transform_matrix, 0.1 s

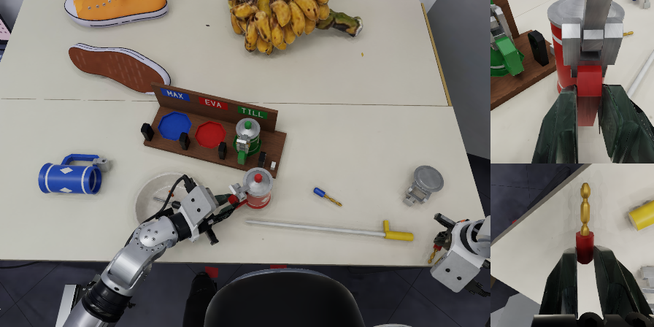R 160 -369 40, 8 -7 -99, 64 76 0, 12. L 256 44 78, 46 -82 -33, -87 -49 0, 14. Camera 79 30 678, 39 -2 -92, -5 -100 0
right matrix: -0.760 0.644 0.084 0.160 0.640 0.765 -0.074 -0.369 -0.112 -0.003 -0.994 0.040; gripper: 0.012
left matrix: 0.165 -0.872 0.461 0.256 -0.290 -0.490 -0.822 0.044 0.943 0.002 -0.334 0.078; gripper: 0.014

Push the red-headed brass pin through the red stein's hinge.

right matrix: -0.605 0.779 0.165 0.164 0.779 0.622 -0.082 -0.368 -0.166 0.079 -0.983 0.049; gripper: 0.000
left gripper: 0.000
